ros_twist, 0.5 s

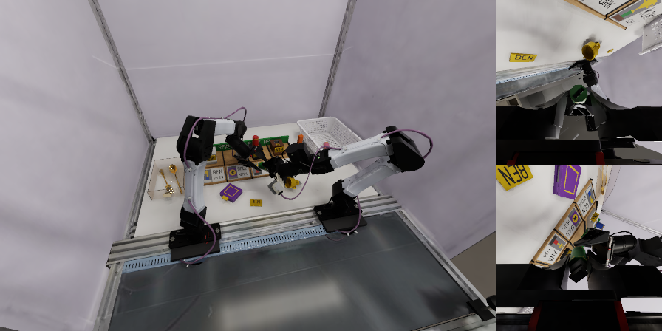R 192 -25 146, 44 74 -51, 10 53 84, 32. L 220 -15 138, -32 -63 -71, 58 -72 38, 50. Camera -432 176 756, 72 -14 -68, -19 -98 0

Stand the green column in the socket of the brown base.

right_twist: {linear: {x: 0.001, y: -0.001, z: -0.001}, angular: {x: -0.01, y: -0.01, z: -0.01}}
right_gripper: {position: 0.000}
left_twist: {linear: {x: 0.000, y: -0.001, z: 0.001}, angular: {x: 0.00, y: 0.00, z: 0.00}}
left_gripper: {position: 0.050}
